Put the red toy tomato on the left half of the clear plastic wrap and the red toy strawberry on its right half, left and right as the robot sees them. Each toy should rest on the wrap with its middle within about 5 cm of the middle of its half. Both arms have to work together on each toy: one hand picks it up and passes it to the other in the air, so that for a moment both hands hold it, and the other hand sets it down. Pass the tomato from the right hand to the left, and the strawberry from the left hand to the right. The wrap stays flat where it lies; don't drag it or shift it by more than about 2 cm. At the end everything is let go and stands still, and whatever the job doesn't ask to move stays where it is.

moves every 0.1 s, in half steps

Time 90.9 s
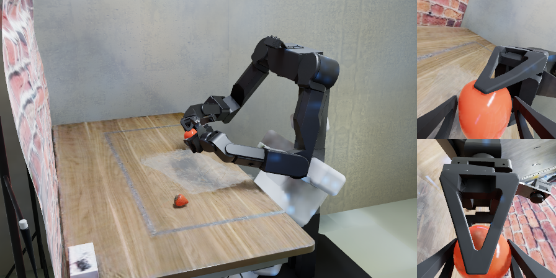C520 R485661687503514401460410486060e516659803 L482661692439514578569460561062e584673645

L500498500500500500460
L502498501499500502460
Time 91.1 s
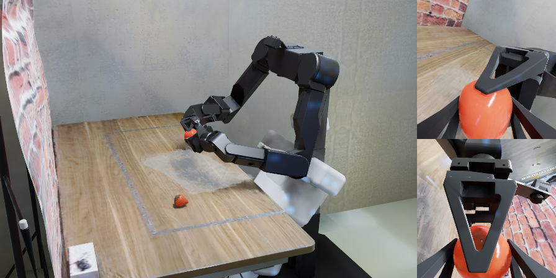C520 R485661687503514401460410486060e516659803 L481661692439514578568460561056e584673645

L500498500500500500460
L500498500500500500460
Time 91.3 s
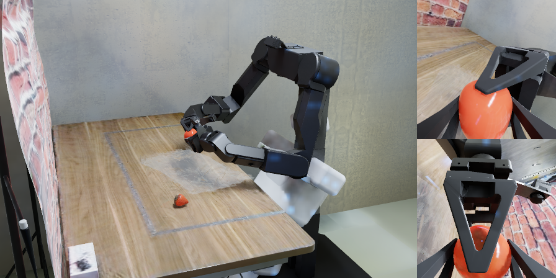C520 R485661687503514401460410486060e516659803 L481661692439514578568460561056e584673645

R500500500500500500525
R500500500500500500525
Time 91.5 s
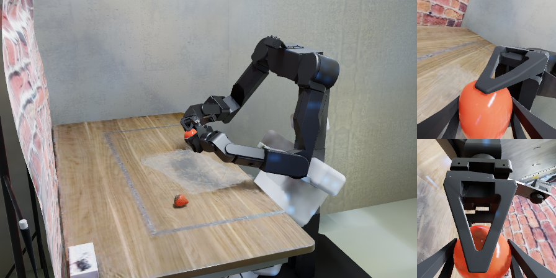C520 R485661687503514401460410486070e516659803 L481661692439514578568460561056e584673645

R500500500500500500523
R500500500500500500505
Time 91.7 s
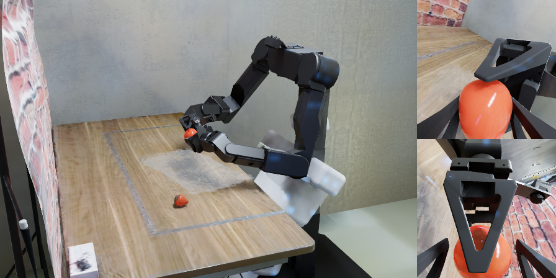C520 R485661687503514401460410486083e516659803 L481661692439514578568460561056e584673645

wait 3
R499496527
R497492556
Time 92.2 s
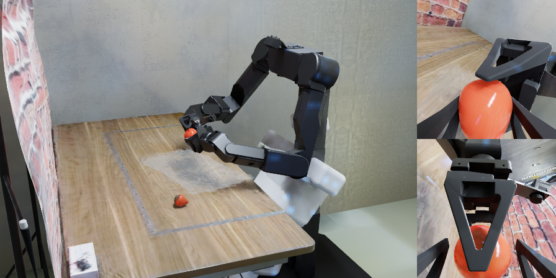C520 R485660688504514401460410486083e517658805 L481661692439514578568460561056e584673645

R495486590 L510502491491500497490
R493486608 L518504481484500492490
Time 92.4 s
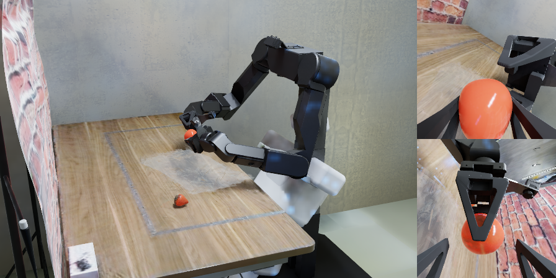C520 R484660697504515401459410485083e518656812 L482662692440518578567459562056e584673645

R494484598 L527502472472502490490
R497484584 L535508464462504486490
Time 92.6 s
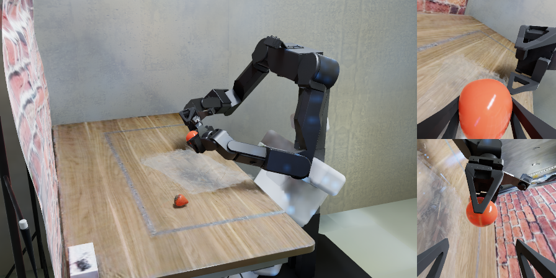C520 R484659706503515401459410485083e521653820 L484663689442529576565462565056e585672642

R500484558 L534510466457506484490
R499488542 L531512469455506484490
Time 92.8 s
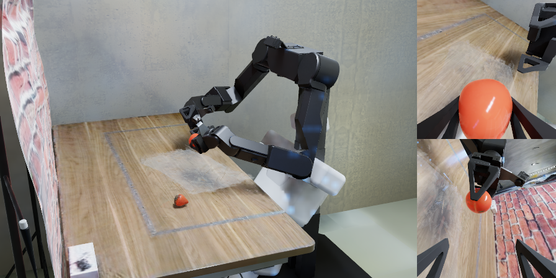C520 R484658711503515401460410485083e522650824 L487666685446545571564467570056e586670637

R501490522 L529516472453506483490
R500494511 L529518472454506481490
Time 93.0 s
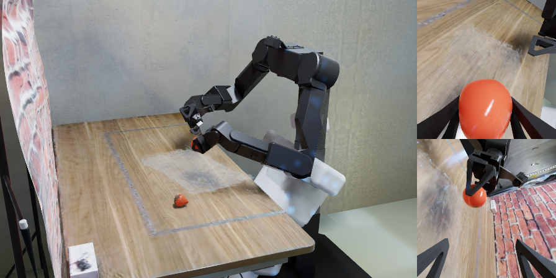C520 R483658713503515401460410485083e523650826 L490668683451560563563474573056e584667634

R502496505 L529522474456506482490
R502496505 L527526474455506484490e483452441
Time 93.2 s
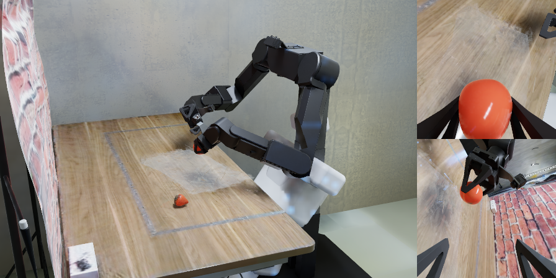C520 R484658713503515401460410485083e523650826 L492671680457572554562480576056e583664630

R502496505 L529534474454506481490e480444437
R501496504 L529542466448508479490
